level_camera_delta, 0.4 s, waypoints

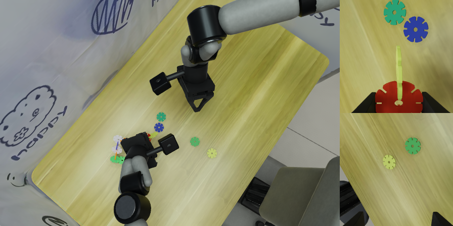R 68 661 160, 5 86 -51, -27 50 82, 47. L -70 763 70, 11 84 53, 40 45 -80, 31. Camera 875, 0 98 19, 100 0 0

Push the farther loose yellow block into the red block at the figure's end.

R503500499500500499501 L471542496451474491469
